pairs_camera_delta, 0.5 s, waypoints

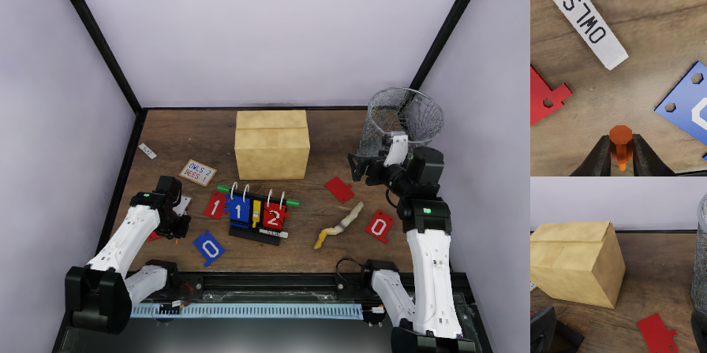R 270 -55 773, -32 -52 79, 94 -10 31, 93. L -278 176 934, 0 44 90, 98 18 -9, 13. Camera 959, -1 -52 -86

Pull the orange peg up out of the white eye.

R: position x=+0 y=+0 z=+0 | L: position x=-20 y=+36 z=+19 rotation rx=-9.3 ry=+1.3 rz=+3.5 grip=-13
